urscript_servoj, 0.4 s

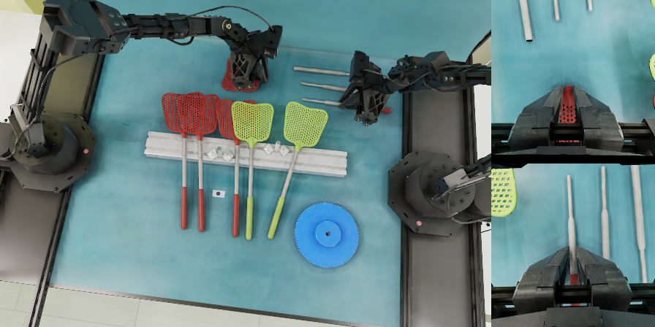R joints -64 5 54 67 32 -119, 221 -249 15, 2 56 -83, 100 -7 -2, 8. L joints 37 38 -5 -42 39 75, 273 -34 14, -9 -56 -83, -99 15 1, 9. Camera -239 -27 897, 29 2 -96, 11 -99 1
servoj([-1.1148, 0.0895, 0.9430, 1.1613, 0.5663, -2.0783]) # right
rq_move(220) # right
servoj([0.6527, 0.6627, -0.0822, -0.7271, 0.6832, 1.3037]) # left
rq_move(218) # left

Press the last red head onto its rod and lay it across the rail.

servoj([-1.1195, 0.0774, 0.9431, 1.1562, 0.5770, -2.0752]) # right
rq_move(255) # right
servoj([0.6498, 0.6527, -0.0812, -0.7204, 0.6890, 1.2933]) # left
rq_move(255) # left
